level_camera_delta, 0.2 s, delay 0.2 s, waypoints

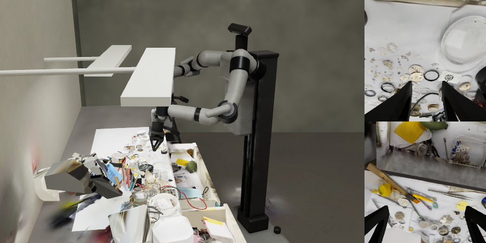R -71 697 1978, 2 100 -1, 32 -2 -95, 89. L -135 753 1697, -17 98 -4, 18 -1 -98, 34. Camera 828, 0 34 94, 100 0 0

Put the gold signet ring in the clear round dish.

L440520520500506506500
